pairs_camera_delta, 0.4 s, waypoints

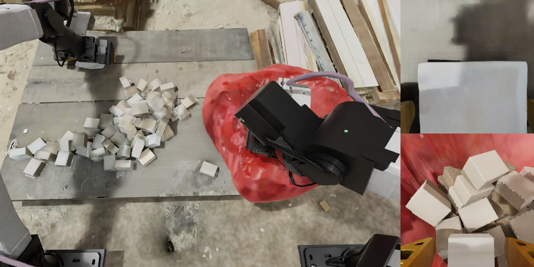R 151 1 484, 10 -14 99, 99 14 -8, 57. L -316 -224 687, 2 -4 100, 100 6 -2, 94. Camera 554, 1 -40 -91

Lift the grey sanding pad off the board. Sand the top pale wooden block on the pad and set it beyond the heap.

R: position x=+0 y=+0 z=+0 rotation rx=+0.0 ry=-0.2 rz=-0.5 grip=-10 | L: position x=+1 y=-4 z=-1 rotation rx=+0.1 ry=+0.4 rz=-0.2 grip=-10
